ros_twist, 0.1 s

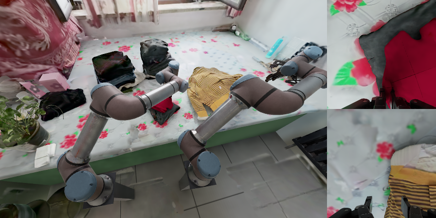R 530 -1025 223, 36 -12 -92, -2 99 -13, 51. L 617 -227 76, 1 5 -100, -16 99 5, 10. Camera -110 -63 844, 61 -9 -79, -15 -99 0

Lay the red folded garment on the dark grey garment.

right_twist: {linear: {x: 0.000, y: 0.000, z: 0.000}, angular: {x: 0.00, y: 0.00, z: 0.00}}
right_gripper: {position: 0.051}
left_twist: {linear: {x: 0.000, y: 0.000, z: 0.000}, angular: {x: -0.02, y: 0.00, z: -0.03}}
left_gripper: {position: 0.050}
